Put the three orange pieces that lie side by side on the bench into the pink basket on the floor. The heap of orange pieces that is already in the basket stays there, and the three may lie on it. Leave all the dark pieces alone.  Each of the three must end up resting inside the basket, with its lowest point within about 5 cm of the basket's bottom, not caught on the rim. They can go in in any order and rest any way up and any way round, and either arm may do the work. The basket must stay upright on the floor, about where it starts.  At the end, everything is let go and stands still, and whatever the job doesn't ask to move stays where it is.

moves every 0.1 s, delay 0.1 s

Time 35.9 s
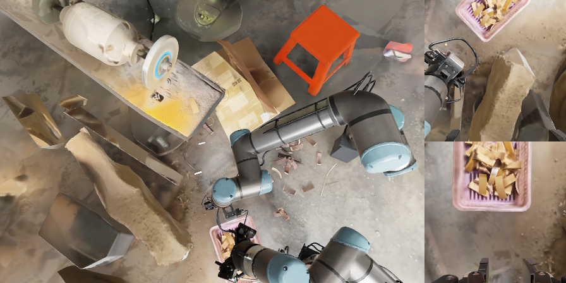C573 R515849293500600498406499467039 L513758251460590518459500409087

R482442561
R480438567
R484451553
R484451555499499500500
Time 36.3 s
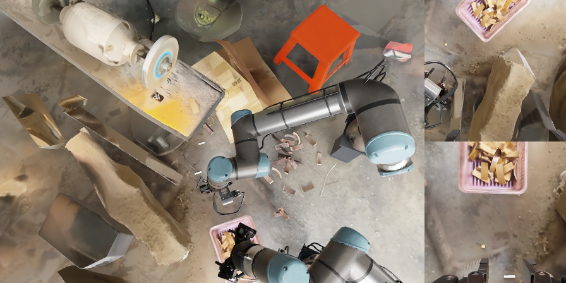C573 R511836307500600496406498466039 L513758251460590518459500409087

R483450558498499500500
R481446565
R479442571
R484454556
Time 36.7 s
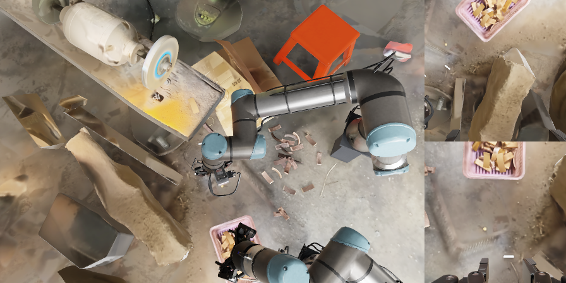C573 R507824321500600495406498466039 L513758251460590518459500409087

R483454557499499501500
R482453560
R480449566498499501500
R478445573
